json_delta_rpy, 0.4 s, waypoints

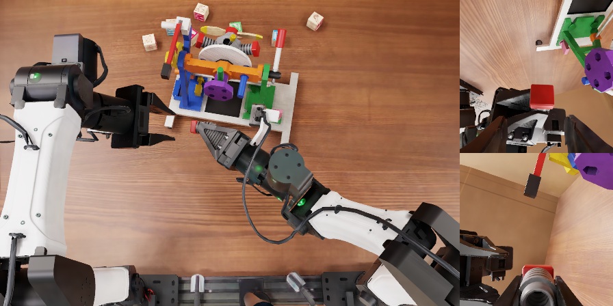R 293 83 211, 61 79 -4, 22 -22 -95, 23. L 290 148 242, 11 -67 -73, 97 -9 23, 43. Camera 37 35 886, 30 0 -95, -1 -100 -1

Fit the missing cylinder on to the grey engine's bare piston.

{"right": {"position": {"x": -2.6, "y": 4.7, "z": -3.8}, "rotation": {"roll": 0.3, "pitch": 0.9, "yaw": 0.7}, "grip": 0.11}, "left": {"position": {"x": 0.0, "y": 0.0, "z": 0.1}, "grip": 0.46}}
